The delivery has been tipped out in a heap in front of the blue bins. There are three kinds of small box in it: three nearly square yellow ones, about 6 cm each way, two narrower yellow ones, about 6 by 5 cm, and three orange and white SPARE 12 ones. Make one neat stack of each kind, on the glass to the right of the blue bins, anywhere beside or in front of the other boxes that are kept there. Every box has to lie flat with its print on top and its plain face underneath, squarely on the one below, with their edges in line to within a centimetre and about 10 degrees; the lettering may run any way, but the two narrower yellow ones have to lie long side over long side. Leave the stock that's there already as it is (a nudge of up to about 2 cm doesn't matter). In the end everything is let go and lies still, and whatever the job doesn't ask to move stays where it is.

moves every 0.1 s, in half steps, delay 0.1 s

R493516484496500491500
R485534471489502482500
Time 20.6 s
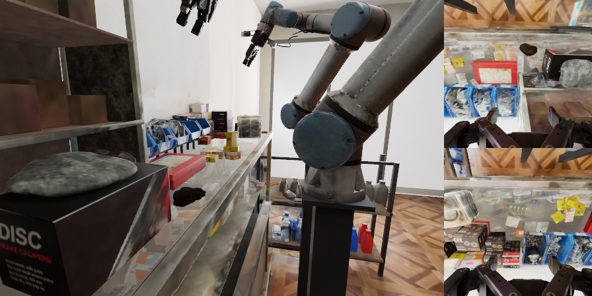C511 R529462602454588514472501404087 L476461423453588512473498404088

R469566441481504462500
R456594414472504446500
R444620391465506430500
R435636373463506419500
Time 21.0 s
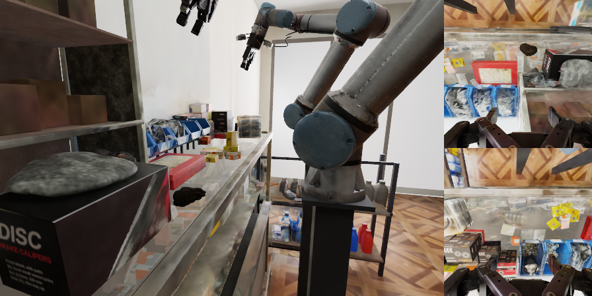C511 R526469596466594507471497404087 L476461423453588512473498404088

R431646364462508413500
R428650357463508409500
R427652355463508409500
R427652353465506409500
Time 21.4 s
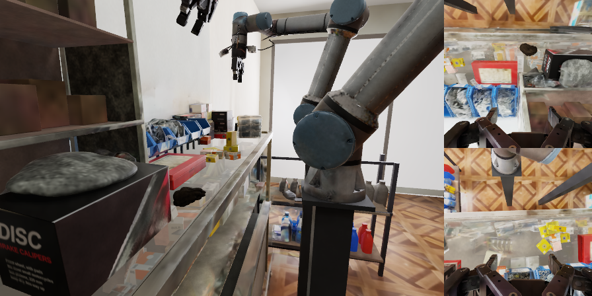C511 R517488579505599489465491407087 L476461423453588512473498404088

R429654353467506410500
R429654353468506412500
R433656354472504415500
R435656353473504419500
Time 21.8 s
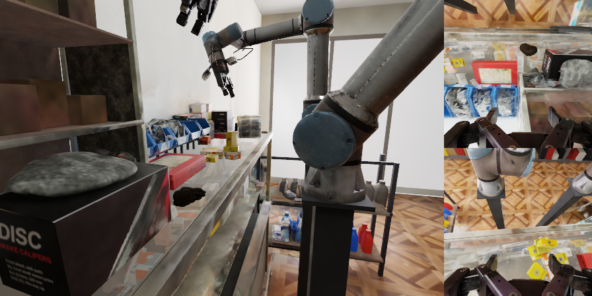C511 R509504563536590476460491409087 L476461423453588512473498404088

R444652362480504437500
R450646370485502452500
R468624394492502470500
R482604415495500483500
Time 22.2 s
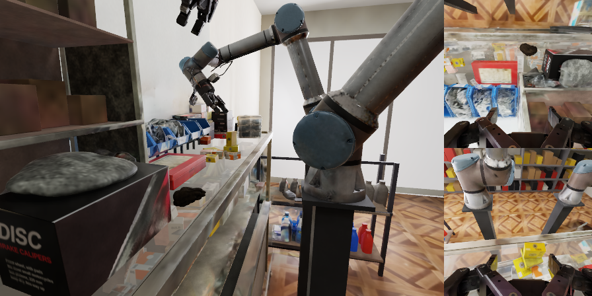C511 R502522547559574467457494410087 L476461423453588512473498404088

R491572443498500489500
R497544465
R500526480
R500514490
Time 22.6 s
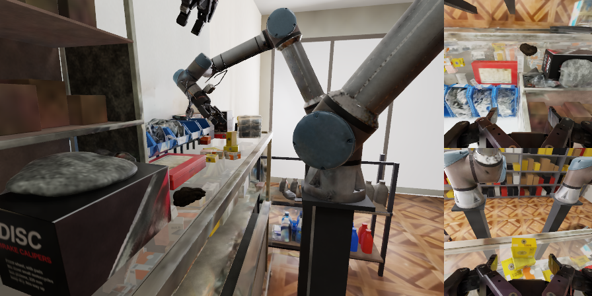C511 R500532539563570466457495410087 L476461423453588512473498404088

R501508494
R500504498
hold
hold
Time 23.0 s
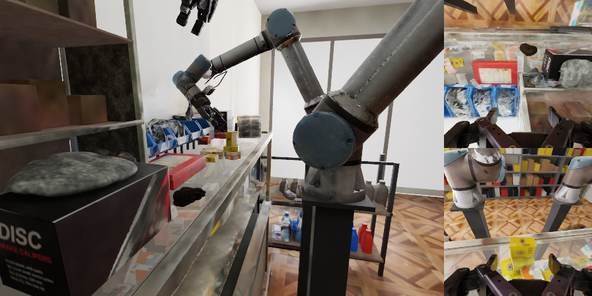C511 R500533538563569466457496410087 L476461423453588512473498404088

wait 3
R512514492500502502500
R523530484
R540546475
R549556469
R549552471
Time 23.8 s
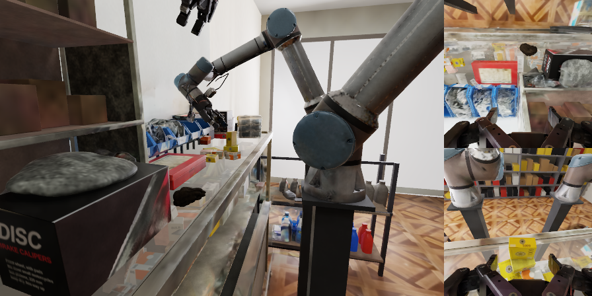C511 R503538536563570465456495410087 L476461423453588512473498404088

R544546474
R534536480
R528528483
R521522488
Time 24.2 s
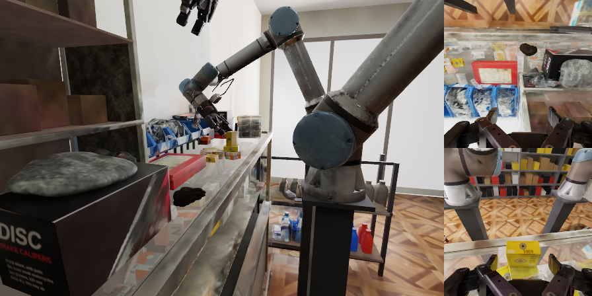C511 R508543533563570465456495410087 L476461423453588512473498404088

R518518489
R512512492498500502460
R507506495498500502460
R503502496498500502460
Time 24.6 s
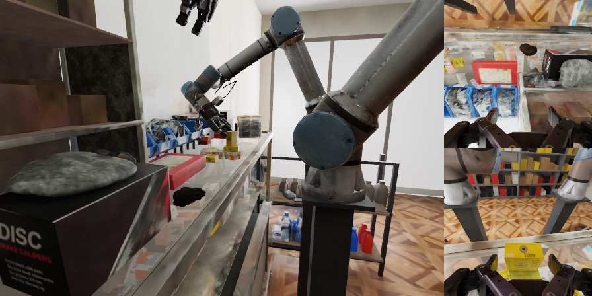C511 R510545532563570465456495410087 L476461423453588512473498404088

hold
R500498500500500502460
R500498502500500502460
R500498502500500500460
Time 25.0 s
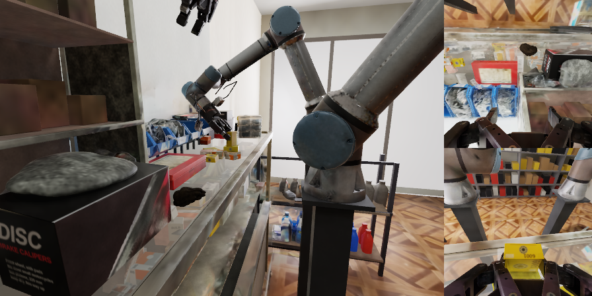C511 R510546531563570465456494410055 L476461423453588512473498404088

R500498502500500500460
R500498500500500500460
hold
R500478500 L505512517500500498500
R500458500 L511526537499498496500
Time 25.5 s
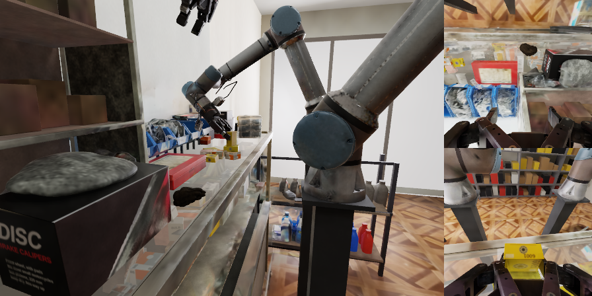C511 R510545532562570465456494411055 L476461423453588512473498404088

R495458534509500524490 L522550574498498489500
R491462567515500548490 L532572604497496485500
R487480618523498572490 L543590635495496483500
R483494658528498587490 L549604654496496481500
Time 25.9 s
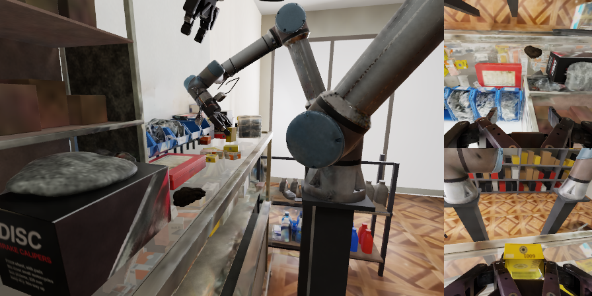C511 R510541535556576467456493410055 L478466430456589511474499404088

R481506688533496592490 L553612667496496481500
R480514704534496594490 L555616674494496480500
R481518712537496593490 L557620676494496480500
R480522716537498591490 L557620676494496480500
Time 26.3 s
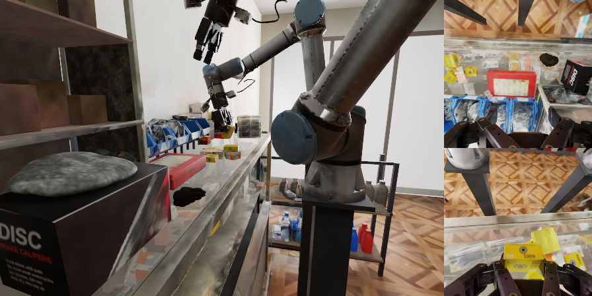C511 R507541556524594477461488409055 L484479450464593509475499403088

R482524717539498589490 L557620678494496478500
R482526717540498587490 L557620678496494479500
R483530713542496586490 L559622679496494479500
R483532709542496586490 L559624679496494479500
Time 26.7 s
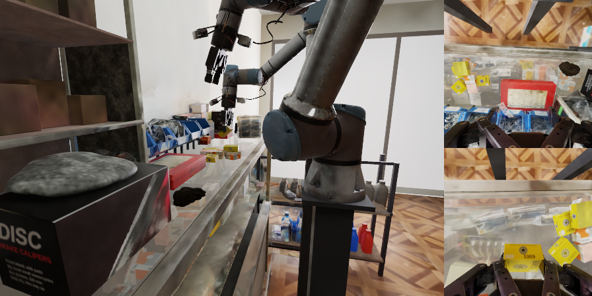C511 R504545585482598494467488406055 L491495474473596506477499403088

R486532695543496582490 L559624677494496478500
R489534679542498578490 L557624676494496478500
R493534647537498569490 L557624676494496478500
R495532619533498560490 L557624676494494478500
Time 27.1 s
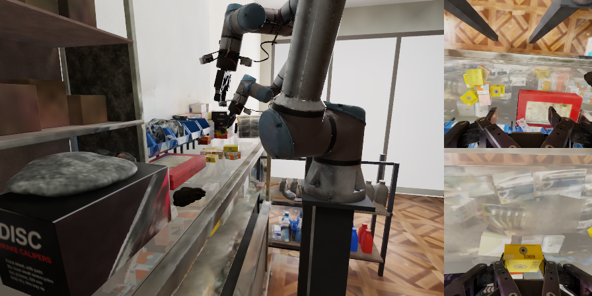C511 R501549607453588508471493405055 L497508493480598503479499402088

R498528581528500546490 L555628676494494478500
R500524553521500537490 L555630674494494478500
R500518529514500523490 L551626663494494478500
R501512515507500514490 L548622650494494478500
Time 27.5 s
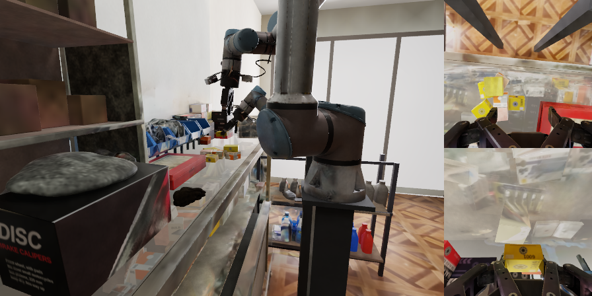C511 R501552618435574518472499404055 L503523514489599500481498402088

R501508506505500507490 L538608620496496481500
R500506502 L531594592495496483500
L521566559496498487500
L513542535498498491500
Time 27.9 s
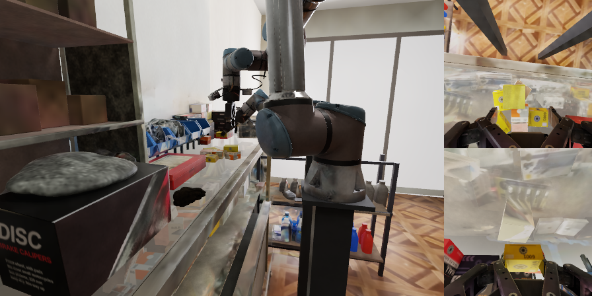C511 R501553620432571520472501404055 L508537529497600498483497402088

L506522520
L504510511
L501504506
L501502504
